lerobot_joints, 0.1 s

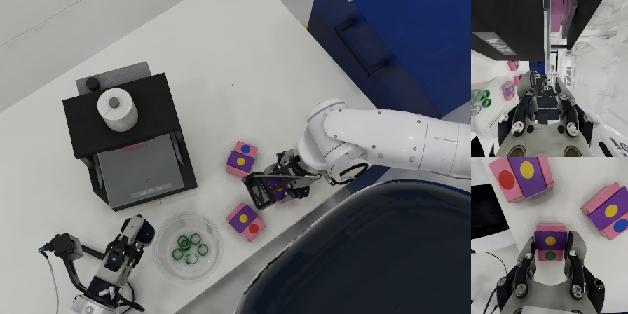R joints -56 -41 43 -98 -51 -37 55, 353 -197 25, 9 34 -94, 97 -26 0, 55. L joints 73 -76 -83 -81 -15 -9 -60, 442 72 179, 44 -90 1, 0 1 100, 32. Camera 207 51 1052, 24 -20 -95, -65 -76 0
{"right_j1.pos": -56.2, "right_j2.pos": -40.7, "right_j3.pos": 43.2, "right_j4.pos": -97.6, "right_j5.pos": -50.7, "right_j6.pos": -37.5, "right_j7.pos": 54.6, "right_grip.pos": 48, "left_j1.pos": 72.9, "left_j2.pos": -75.7, "left_j3.pos": -82.7, "left_j4.pos": -81.3, "left_j5.pos": -15.5, "left_j6.pos": -8.6, "left_j7.pos": -59.8, "left_grip.pos": 27}

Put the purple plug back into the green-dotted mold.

{"right_j1.pos": -56.1, "right_j2.pos": -40.8, "right_j3.pos": 42.9, "right_j4.pos": -97.3, "right_j5.pos": -50.6, "right_j6.pos": -37.4, "right_j7.pos": 54.9, "right_grip.pos": 35, "left_j1.pos": 72.6, "left_j2.pos": -75.7, "left_j3.pos": -82.8, "left_j4.pos": -81.0, "left_j5.pos": -15.5, "left_j6.pos": -8.7, "left_j7.pos": -60.0, "left_grip.pos": 27}
